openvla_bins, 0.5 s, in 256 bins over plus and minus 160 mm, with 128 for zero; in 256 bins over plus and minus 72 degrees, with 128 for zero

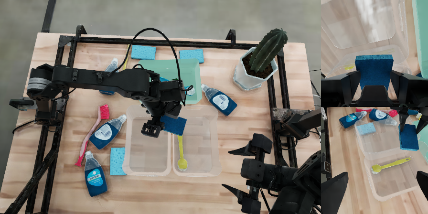R 179 162 616, -65 3 76, 28 -92 28, 79. L 14 44 814, 30 49 82, 33 -86 39, 52. Camera 939, 0 -30 -95

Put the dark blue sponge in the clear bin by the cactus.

128 128 128 128 128 128 254 191 177 134 123 116 102 36
